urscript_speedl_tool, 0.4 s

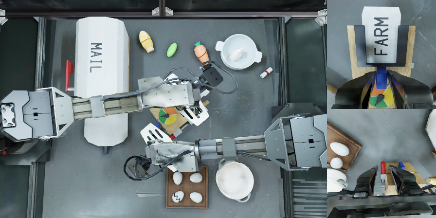R 17 798 -17, 10 99 9, -64 0 77, 34. L 60 737 97, 6 100 4, 64 -1 -77, 16. Camera 851, 1 99 11, 100 -1 0

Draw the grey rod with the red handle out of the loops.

speedl(in_tool([0.000, 0.001, 0.000, 0.00, 0.01, 0.00]), a=5) # right
rq_move(227) # right
speedl(in_tool([0.000, 0.000, 0.000, 0.00, 0.00, 0.00]), a=5) # left
rq_move(255) # left
